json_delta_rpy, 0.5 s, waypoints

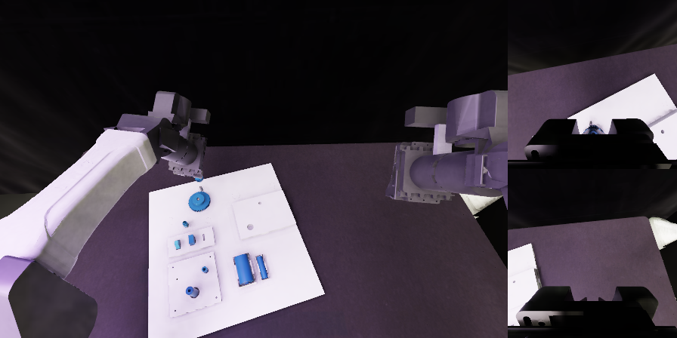R 362 -315 169, 56 -11 -82, -18 -98 1, 21. L 500 123 87, 46 -13 -88, -25 -97 1, 12. Camera 166 -20 565, 58 -2 -81, -7 -100 -3

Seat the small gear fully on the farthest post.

{"right": {"position": {"x": 0.2, "y": 0.2, "z": 0.3}, "grip": 0.28}, "left": {"position": {"x": -0.2, "y": 6.2, "z": -29.2}, "rotation": {"roll": 1.0, "pitch": 1.7, "yaw": 0.5}, "grip": 0.00}}
